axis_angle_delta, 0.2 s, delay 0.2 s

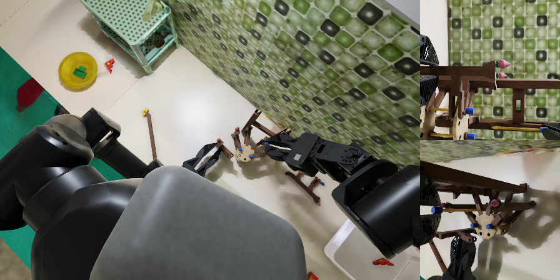R 330 -26 239, -7 50 -86, -99 -13 0, 9. L 251 82 73, 100 -5 0, -5 -100 -1, 12. Camera 160 37 851, 11 10 -99, 67 -74 0

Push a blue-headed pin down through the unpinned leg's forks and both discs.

right position: 0.6 0.1 0.0; rotation: -0.61 0.65 0.45 0.1; gripper: 0.0
left position: 0.0 0.0 0.0; rotation: 0.04 -0.89 -0.45 0.1; gripper: 0.0
